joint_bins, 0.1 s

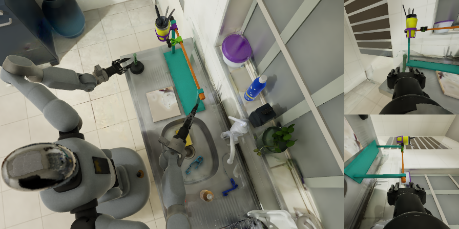R joints -145 -72 82 106 24 -29 41, 568 160 313, 69 72 1, -1 -1 100, 44. L joints -16 35 107 -114 -72 -33 -18, 322 613 128, 90 35 -26, 36 -93 -2, 41. Camera 347 -166 1444, 8 28 -96, 96 -29 0

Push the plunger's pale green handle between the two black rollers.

128 128 128 128 128 128 128 114 126 126 129 129 128 128 127 101
